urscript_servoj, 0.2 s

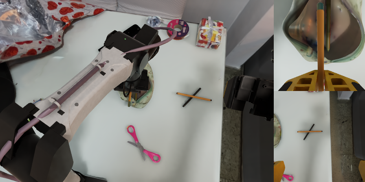R joints -12 76 99 -82 -6 -10, 278 -223 322, 51 -1 -86, -1 -100 0, 94. L joints -21 103 84 -68 -3 -28, 324 63 119, 9 4 -100, 11 -99 -3, 6. Camera 97 -1 701, 35 7 -93, 19 -98 0
servoj([-0.2087, 1.3249, 1.7231, -1.4392, -0.0986, -0.1721]) # right
rq_move(0) # right
servoj([-0.3741, 1.7929, 1.4624, -1.1801, -0.0604, -0.4868]) # left
rq_move(240) # left

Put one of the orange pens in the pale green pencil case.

servoj([-0.3818, 1.7929, 1.5032, -1.1783, -0.0579, -0.5039]) # left
rq_move(255) # left
